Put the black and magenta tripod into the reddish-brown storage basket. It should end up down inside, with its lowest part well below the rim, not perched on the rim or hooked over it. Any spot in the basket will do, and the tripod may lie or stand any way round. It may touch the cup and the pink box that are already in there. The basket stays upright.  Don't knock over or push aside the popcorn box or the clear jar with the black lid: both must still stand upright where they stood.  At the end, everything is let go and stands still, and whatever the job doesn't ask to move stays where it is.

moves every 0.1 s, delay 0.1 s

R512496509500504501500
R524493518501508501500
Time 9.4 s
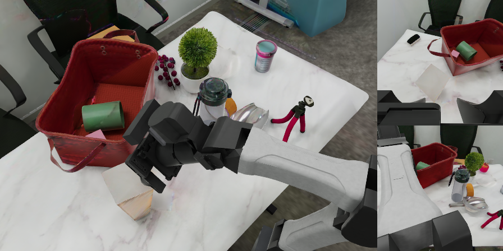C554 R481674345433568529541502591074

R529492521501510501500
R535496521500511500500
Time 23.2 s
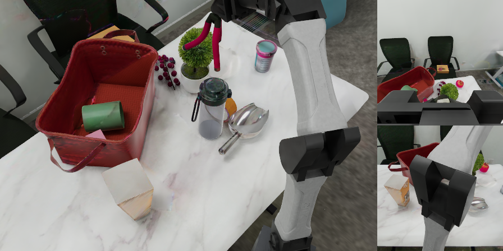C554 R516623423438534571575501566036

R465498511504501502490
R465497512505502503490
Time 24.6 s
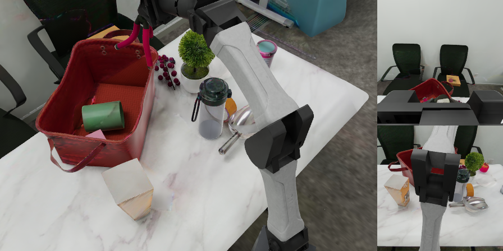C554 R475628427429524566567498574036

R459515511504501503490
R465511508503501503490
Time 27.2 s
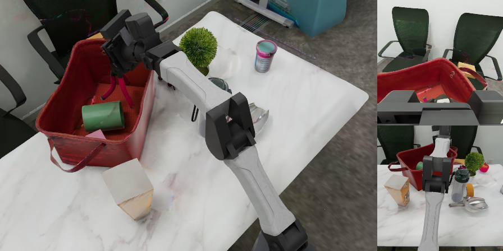C554 R447685439425544550553494585036

R498525498497498496490
R498524498497498496490
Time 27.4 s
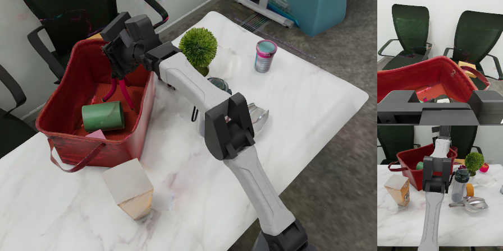C554 R447686439425545549552494585036

R499525498497498496490
R499525497497498497490
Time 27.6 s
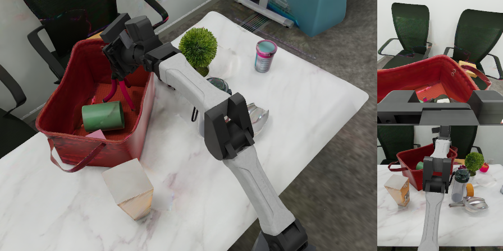C554 R447688439425545549552494585036

R499524497498498497490
R499523497498498497490
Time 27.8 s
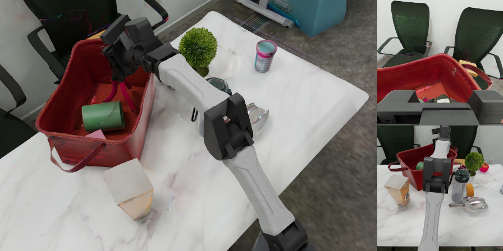C554 R447689439426546548552494585036

R499520497498498497490
R498515498
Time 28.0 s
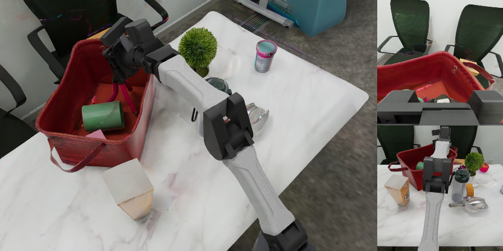C554 R447691439426547548552494585036

R498514498
R498514498
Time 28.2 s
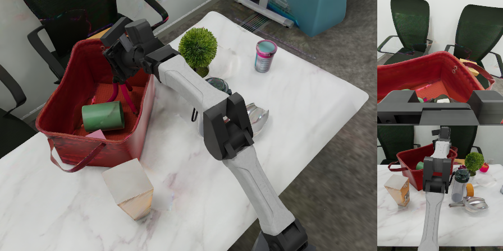C554 R447691439426547548552494586036

R498514498
R498514498
R498513498
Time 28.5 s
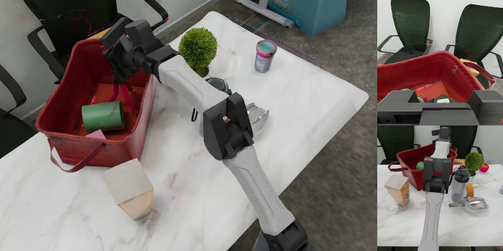C554 R447692439426548547551494586036

R499509498
R499506498
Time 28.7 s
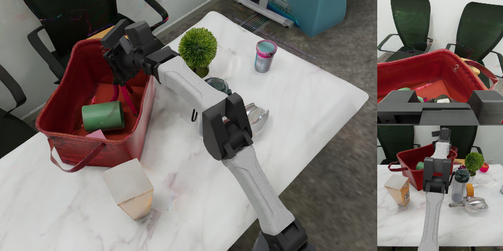C554 R447693439426548547551494586036

R499503499
R500503499
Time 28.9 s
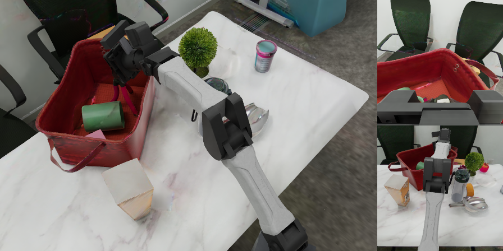C554 R447694439426549547550494586036

R500503499
R500503499
R500503499
R501502500
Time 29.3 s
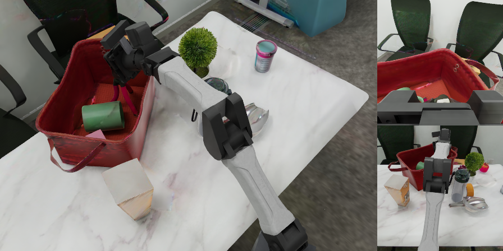C554 R447694439426548546550494586036

R501502500
R502502500
R501502500
R501502500
R501502500
R502502500499501500538
R502502500500501500538
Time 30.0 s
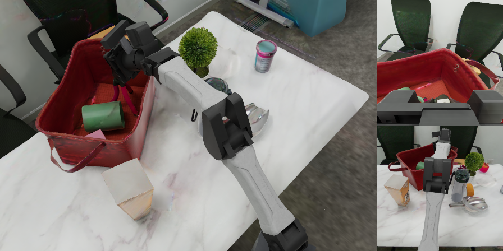C554 R447694439426548546550494586037

R501502500500501500536
R500494501501500501515
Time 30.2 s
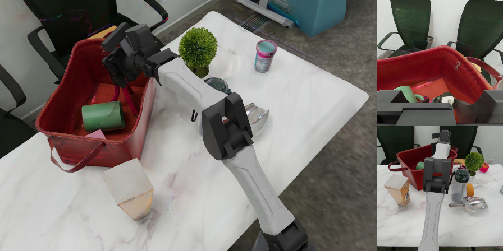C554 R448697438426550545550495586067

R499484504503501502500
R498484503503501502500
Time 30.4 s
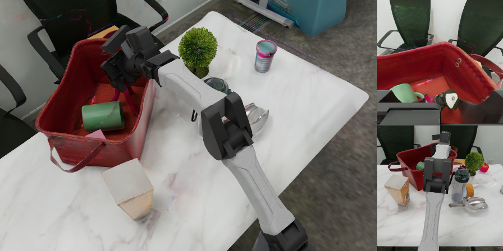C554 R448699438427551545550496586074

R498484503503500502500
R499487503
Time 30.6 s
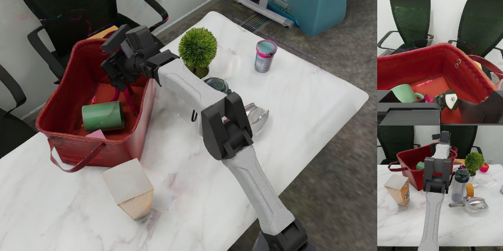C554 R448697438427550545550495586074

R507479498
R514473492501500501500
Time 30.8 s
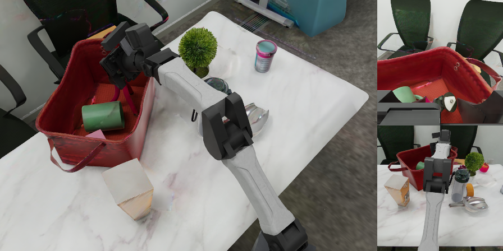C554 R447695439426549546550495586074

R523460486
R530444482502500502500
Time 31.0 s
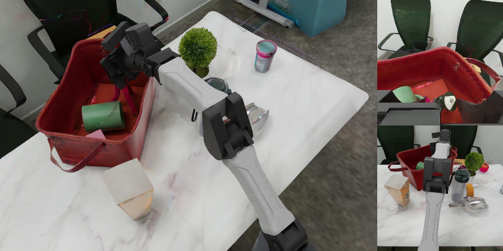C554 R448695438426550546550495586074

R534430482503500504500
R536428482504499504500
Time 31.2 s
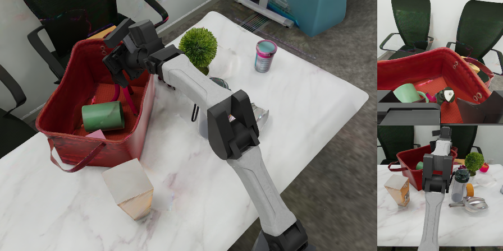C554 R452688436427549547551495586074

R525451485502498503500
R515479486499497501500
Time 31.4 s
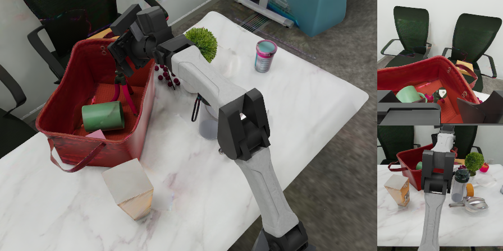C554 R457675436426544550553493585074

R506503487496496498500
R502516488494496497500
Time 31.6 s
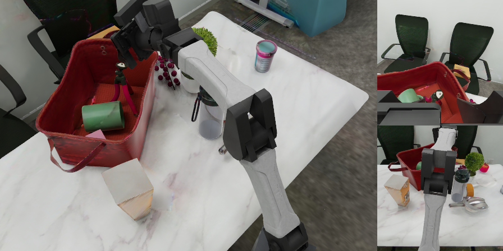C554 R459669435425541552553492584074

R502513489495497497500
R502511490496497498500
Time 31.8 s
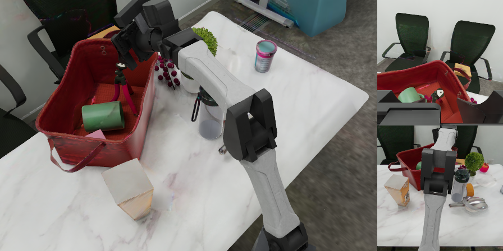C554 R459670435425543551553493585074

R502509491497497498500
R501501494
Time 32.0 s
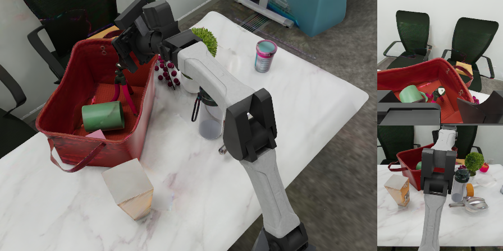C554 R459673433425545548552494585074

R501492497
R500488499
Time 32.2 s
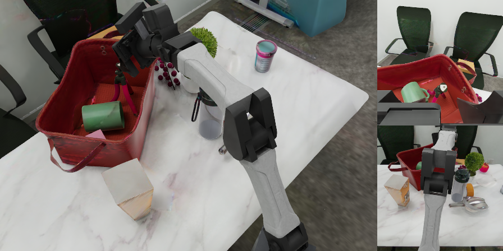C554 R460676432425548546550495586074

R500488500
R501489500
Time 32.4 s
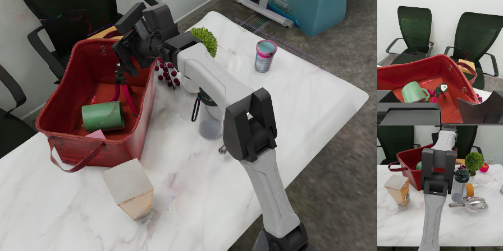C554 R460675432425547546550495586074

R500490501
R500494501
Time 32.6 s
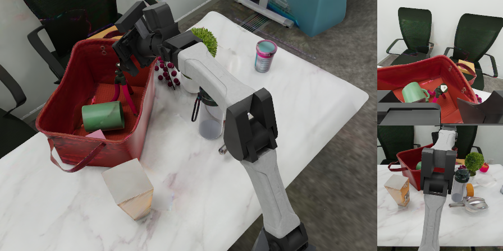C554 R460674432425547546550495586074

R500498502
R499499502
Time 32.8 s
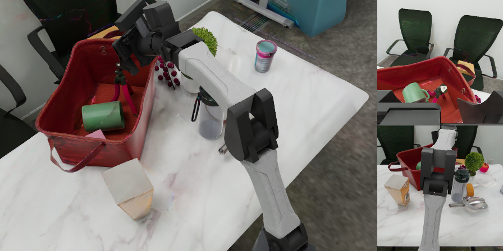C554 R460673432425546547550495586074

R499499502
R500499502
hold
hold
R500499502
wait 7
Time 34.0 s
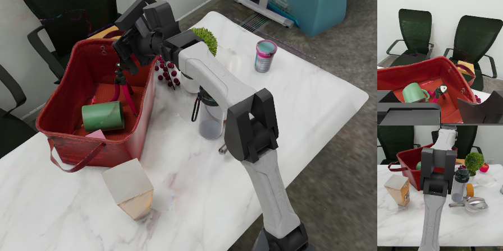C554 R460673432424546547550495586074

hold
hold
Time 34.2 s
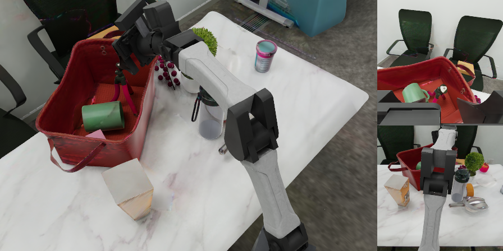C554 R460672432424546547550494586074

hold
hold
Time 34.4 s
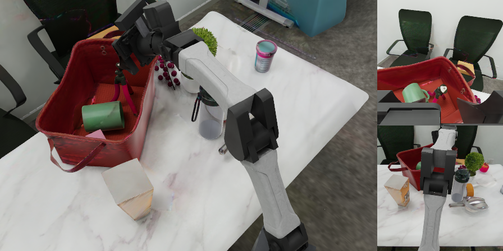C554 R460672432424546547550494586074

hold
hold
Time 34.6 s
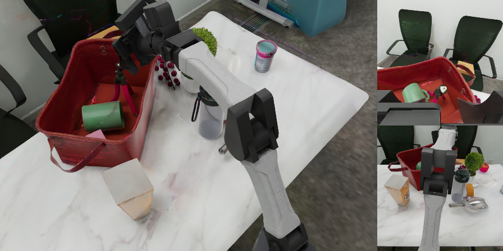C554 R460672432424546547550494586074

hold
